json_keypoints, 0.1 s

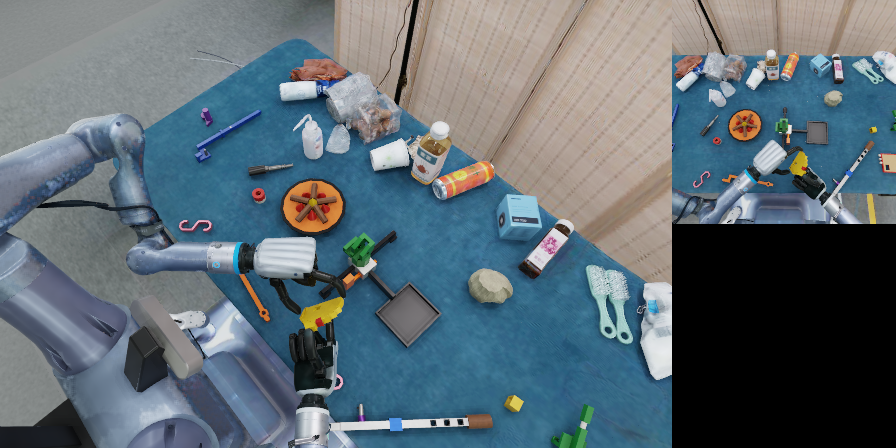R 267 -76 159, 46 44 77, 67 40 -63, 72, tips -11 85 132, -22 144 145, -24 79 88, -41 80 79, -57 82 66. L 293 -52 161, -10 -79 -61, 73 -47 49, 89, tips 4 81 140, 18 155 150, 19 78 80, 37 82 73, 54 83 64. Camera 181 -221 850, 32 34 -89, 73 -68 0
{"right": {"points": [211.4, -128.3, 66.1, 235.6, -93.9, 187.6, 297.5, -57.3, 129.9], "thumb": [-11.4, 84.7, 132.1], "index": [-21.7, 143.7, 145.3], "middle": [-23.6, 78.7, 88.1], "ring": [-41.3, 80.4, 79.5], "little": [-56.7, 82.5, 65.6]}, "left": {"points": [304.7, 42.8, 234.3, 332.6, -77.4, 187.9, 253.0, -25.9, 134.5], "thumb": [4.4, 80.7, 139.5], "index": [17.6, 155.1, 149.7], "middle": [18.9, 77.8, 80.2], "ring": [36.8, 81.5, 73.4], "little": [54.2, 82.6, 64.4]}}

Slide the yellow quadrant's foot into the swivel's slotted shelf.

{"right": {"points": [211.4, -128.2, 66.0, 250.9, -84.9, 173.3, 282.2, -66.3, 144.1], "thumb": [-11.5, 84.4, 132.3], "index": [-21.7, 143.5, 145.3], "ring": [-41.2, 80.4, 79.4]}, "left": {"points": [302.3, 36.2, 228.6, 332.5, -85.5, 183.4, 247.4, -30.4, 127.1], "thumb": [4.3, 81.0, 139.3], "index": [17.6, 154.7, 149.8]}}
